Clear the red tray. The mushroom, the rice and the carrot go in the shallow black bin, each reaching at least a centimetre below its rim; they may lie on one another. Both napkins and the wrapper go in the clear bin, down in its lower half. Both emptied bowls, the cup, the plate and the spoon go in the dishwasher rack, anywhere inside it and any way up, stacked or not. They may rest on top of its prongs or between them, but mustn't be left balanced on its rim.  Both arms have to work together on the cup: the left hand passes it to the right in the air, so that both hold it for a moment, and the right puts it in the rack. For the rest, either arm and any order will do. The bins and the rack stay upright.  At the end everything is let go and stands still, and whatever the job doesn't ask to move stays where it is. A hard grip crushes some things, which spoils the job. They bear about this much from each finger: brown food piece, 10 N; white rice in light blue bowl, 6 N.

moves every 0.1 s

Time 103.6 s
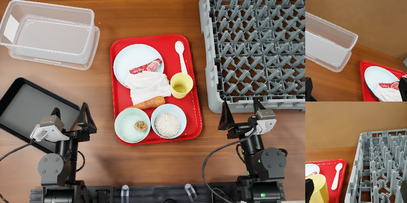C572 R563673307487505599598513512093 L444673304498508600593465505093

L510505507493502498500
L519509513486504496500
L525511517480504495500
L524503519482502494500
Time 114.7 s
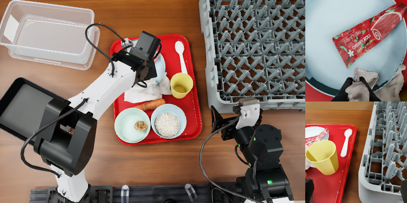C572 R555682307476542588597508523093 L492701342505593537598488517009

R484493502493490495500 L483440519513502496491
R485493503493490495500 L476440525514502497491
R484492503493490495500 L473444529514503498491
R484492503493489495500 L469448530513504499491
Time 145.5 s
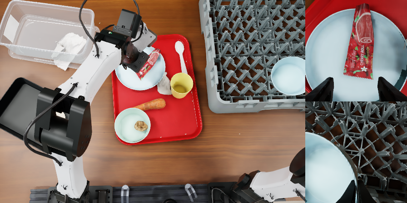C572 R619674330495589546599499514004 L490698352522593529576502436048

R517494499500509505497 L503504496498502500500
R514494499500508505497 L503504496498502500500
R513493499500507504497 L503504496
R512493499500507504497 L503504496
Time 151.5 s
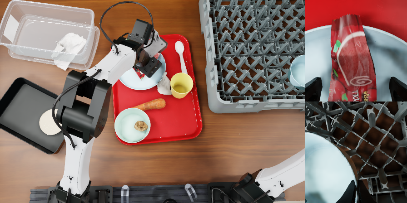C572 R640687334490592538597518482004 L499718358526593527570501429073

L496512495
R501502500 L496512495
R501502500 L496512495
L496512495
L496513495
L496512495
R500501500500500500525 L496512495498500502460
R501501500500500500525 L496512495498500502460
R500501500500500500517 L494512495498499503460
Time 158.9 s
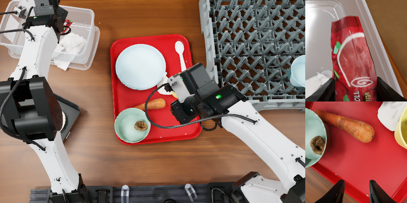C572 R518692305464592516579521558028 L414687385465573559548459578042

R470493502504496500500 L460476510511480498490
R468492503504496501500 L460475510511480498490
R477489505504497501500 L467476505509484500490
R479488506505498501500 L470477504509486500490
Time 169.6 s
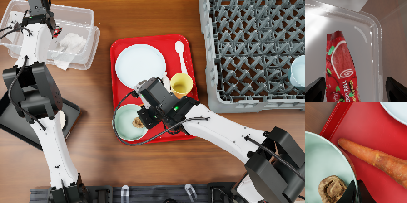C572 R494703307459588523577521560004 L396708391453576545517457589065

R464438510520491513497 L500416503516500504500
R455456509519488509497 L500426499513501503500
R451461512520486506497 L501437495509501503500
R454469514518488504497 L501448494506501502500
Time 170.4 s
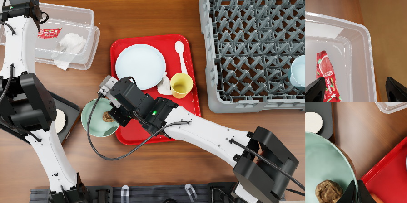C572 R468689311441573535557507582004 L394678387451568555522448583065

R453475510518488502497 L487451462497509509500
R451475510518488502497 L487461458493510509500
R465477508514491502497 L492470470495509507500
R465477508515491502497 L492471469495510507500
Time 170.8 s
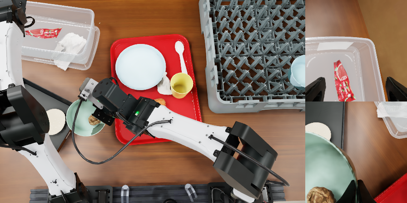C572 R456688312438569537548496588004 L389670377451568555530454584065

R461476509516491503497 L492474464493511508500
R451475509518489503497 L488472456491512509500
R464478506514492502497 L491471467495510508500
R465478506514492502497 L491471467495511508500
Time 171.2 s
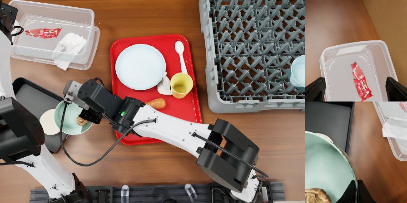C572 R445687313434565539540486591004 L385666367451570553539463585065

R461475507516492503497 L493475463493512508500
R452473507518490503497 L490477456491513508500
R464477504514492502497 L492477467494510507500
R465478503514492502497 L493476467495511507500
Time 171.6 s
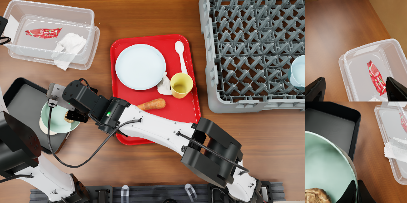C572 R434686314431560540532475592004 L380662357452572550547473584065

R463476505516492503497 L494479464493513507500
R455475505518491503497 L490479456491514508500
R466479502514493502497 L493478467495512507500
R468479502514493502497 L495477467495513507500
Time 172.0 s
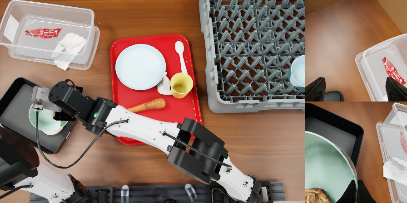C572 R424685314427555541524464590004 L376659346453574548556482581065

R467477503516492502497 L496480464494514507500
R462476503518491503497 L492480457492515507500
R471479501514493502497 L495481468495512507500
R473481499515493502497 L496480469496513507500
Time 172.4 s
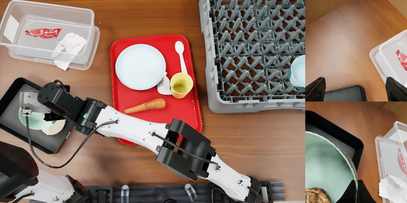C572 R415684315424550542517453587004 L371656336455576547564491576065

R472479500516493503497 L497482466495514507500
R468478500518492503497 L493481457493515507500
R476481499515494502497 L497481468496512507500
R475481497518493502497 L503484484499510506500
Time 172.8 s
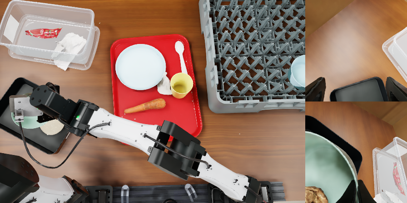C572 R408684315421545542511443581004 L367653325456577546570498571065

R471480497522491503497 L508488494500508504500
R470481496526490503497 L509491496500506502500
R473486493527489501497 L508492496501504502500
R480490491528490500497 L507490497502503502500
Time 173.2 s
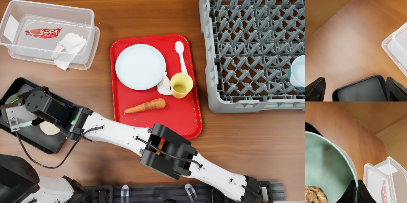C572 R400684313416533543505426567004 L368653325457578546573500568065

R484489491529490501497 L506490496502503502500
R489491490530491500497 L506490496502503502500
R493503488529491497497 L506490496502502502500
R495515486528492495497 L506490496502502502500
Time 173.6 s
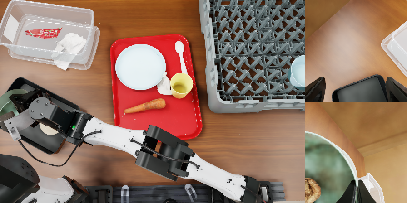C572 R396680312411516543504410543004 L368653325457578546574500568065

R495518485528493495497 L506490496502502502500
R495517484528493496497 L506490496502502502500
R495514484528494496497 L506490496502502502500
R496510487521495496497 L506490496502502502500
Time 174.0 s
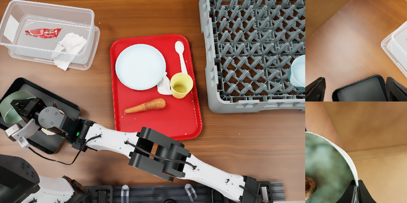C572 R396684308409506542502402518004 L368652325457577547574500568065

R496507488519496497497 L505491496502502502500
R496504488520496499498 L504494497
R496504488519496499498 L502498499
R496509486519496498497
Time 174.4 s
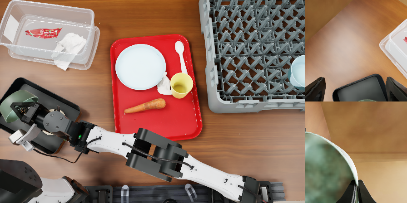C572 R395684307408498540503400500004 L370650324457576549575500567065

R496509486520497498498
R496508487519497498498
R496507489514497498498
R497503492509498498497
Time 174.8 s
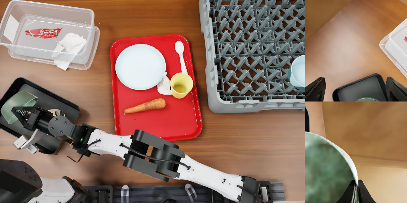C572 R395687305408493538501401485004 L370650324457576549575500566065

R497499493505498499498
R497496494504498500497
R497496494503498501497
R497496494502498501497
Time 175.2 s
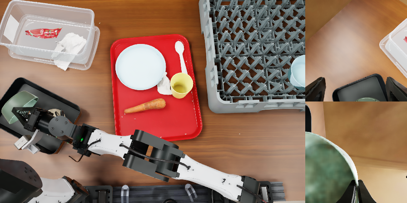C572 R395688304408493537501401483004 L370651324457576549575500566065

R497497494
R497497494
R497497494
R497497494
R497497494
R498497495
R498497497
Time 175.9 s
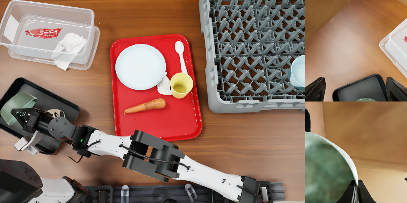C572 R394687303407492536501402482004 L370650324457576549575500566065

R499498499
R499498500
R499498500
R499497501
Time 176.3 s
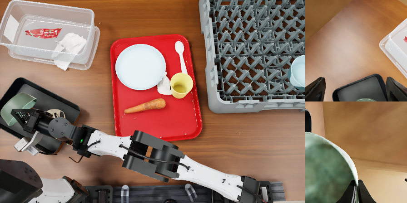C572 R394688303407492536501402482004 L370650324457576549575500566065

R499497501
R499496500
R499496501
R499496501
R499496501
R500495501
R499495501
R499495501
R500480500502500503498
R500465500502500505498
R500465500502500505498
R501450500503500508498
R502435500503500510498
R502435500503500510498
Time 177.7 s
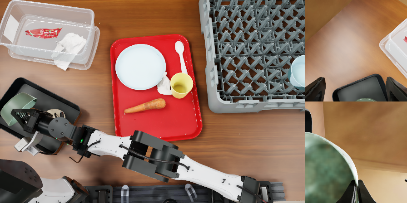C572 R394687303407492536501402481004 L370650324457576549575500566065

R504421499504500512498
R504427499504500511498
R506421499504500512498
R505433499504500510498
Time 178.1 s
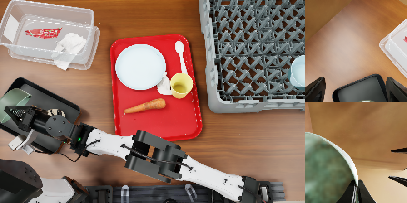C572 R394679303407487535506402480004 L370650324457576549575500566065

R510428499503501510498
R515422499503501511498
R514429499503501510498
R513438500503501509498
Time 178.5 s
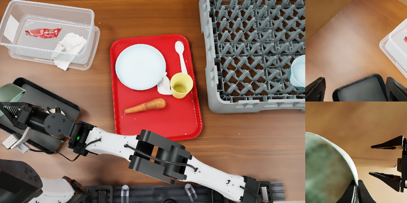C572 R396666302408481535512403478004 L370650324457576549575500566065

R524451504500503504498
R536458507498505501498
R545452511497507501498
R535447511498506504498
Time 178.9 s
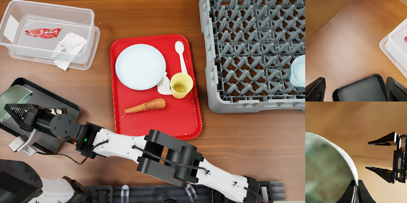C572 R403663300408486536507402480004 L370650324457576549575500566065

R539450517496508504498
R546463522494509501498
R553473524492511497498
R542473522494509500498
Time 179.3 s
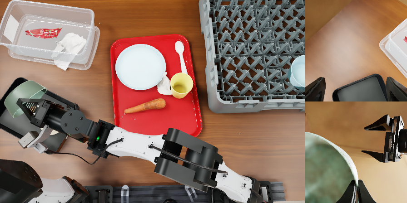C572 R413659302409492540501401483004 L370650324457576549575500566065

R542471520493510501498
R546476519492510499498
R553479521490511497498
R543474520493510501498
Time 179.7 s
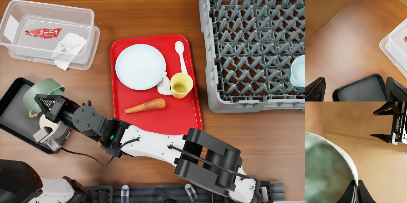C572 R425659306412503547493401492004 L370650324457576549575500566065

R544473520493510502498
R547481518491510500498
R553485519489511498498
R542480518492510501498
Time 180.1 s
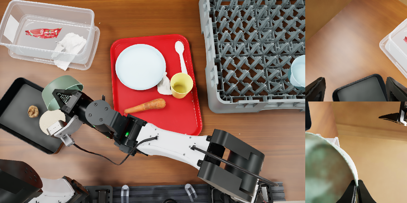C572 R435660309415512552486401500004 L370650324457576549575500566065

R543478518493511502498
R547483517491511501498
R554488518489512499498
R543483516492510502498
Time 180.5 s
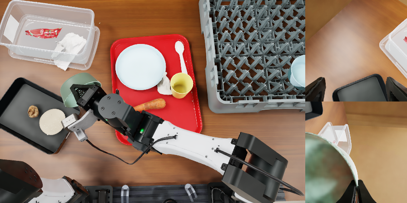C572 R448659313421522557482402511004 L370650324457576549575500566065

R543482515492511502498 L514504500499504500500
R546487514490511501498 L529507500498509499500
R554490517489512500498 L541509501498513499500
R543485515493511502498 L535504505499512500500
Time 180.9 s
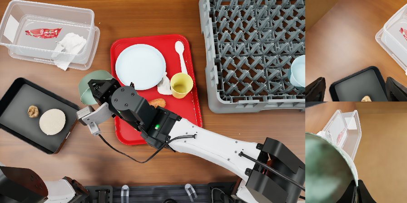C572 R459660316426531560478405522004 L375653323460577549578500563065

R542485513492510503498 L536506506499513500500
R545490511490510502498 L538509505498513500500
R552493514488512501498 L546512505497516499500
R540489510492510503498 L535507505498512499500
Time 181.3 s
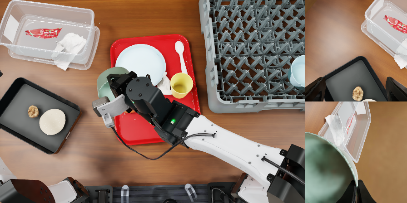C572 R472660321434540564478409534004 L389655324468578553586501551065

R539488508492509504498 L535507504498512500500
R543493508489509502498 L539510503497513499500
R551495511487511501498 L546512503497516499500
R538490508492509504498 L534508503498512499500
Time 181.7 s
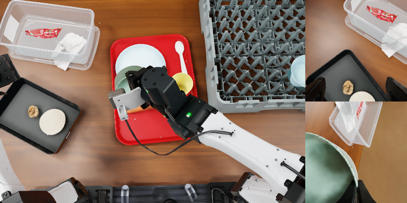C572 R485662324442550565479414547004 L400657324475579556592501539065

R535486507493509505498 L535509502498512500500
R539489506491509504498 L539511502497513500500
R547491509489511504498 L546513502497515499500
R535485508493509505498 L534509502498511500500
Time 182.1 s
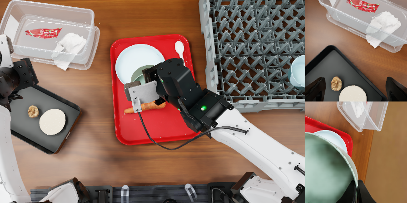C572 R496664326449558564482421558004 L412660325483580557596501527065

R533483507493508506498 L534509502498511500500
R536483507492509506498 L538510502497513500500
R542480511492511507498 L544511502497515500500
R530473509496509507498 L533509501497511500500
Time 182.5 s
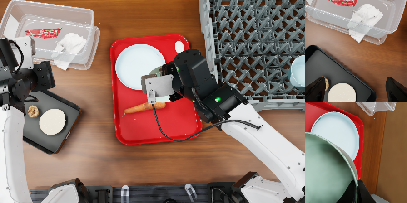C572 R508667329456566560487429569004 L424663325491582557599501514065

R529473508496508508498 L533510501497511500500
R533476508494509507498 L537511501497512500500
R541479510493511507498 L545513500497514500500
R529477508496508507498 L533509500498510501500
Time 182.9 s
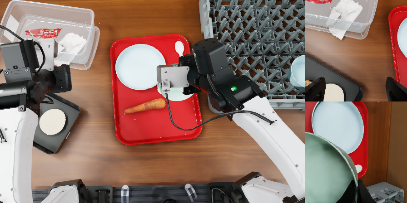C572 R519667332460572557496436577004 L436666325499583556600501500065

R528479507496508507498 L532508500498510501500
R531481506494509507498 L535509500498510501500
R539484509493511506498 L542512500497512501500
R528484508495508506498 L530510500497508501500
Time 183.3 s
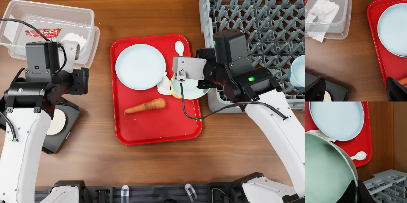C572 R530665334464576554505443582004 L448668325507583555599501486065

R527488508494508506498 L530511501497508501500
R530491508492509506498 L534514501496509501500
R538491510491511506498 L542518501495512501500
R528489508495508505498 L530518501495508502500
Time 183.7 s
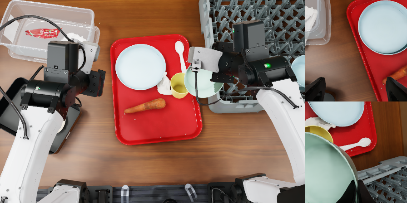C572 R540666336467580550515452587004 L460669326514584553597500474065

R527489507495508505498 L530518501495508502500
R529490507493508506498 L534518500495509502500
R537491510492511506498 L542519501495512502500
R528491508495508505498 L531516501496508502500
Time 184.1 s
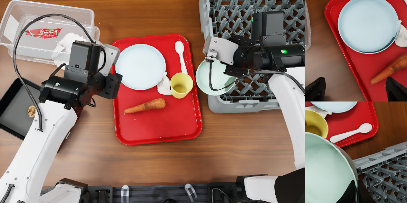C572 R551667339469584544525462589004 L471673325520585548593500462065

R526491506495507505498 L531514502496508503500
R529491506494508506498 L535513503497509502500
R536491509493510506498 L543513504497512502500
R527492507496508505498 L533507506499509502500
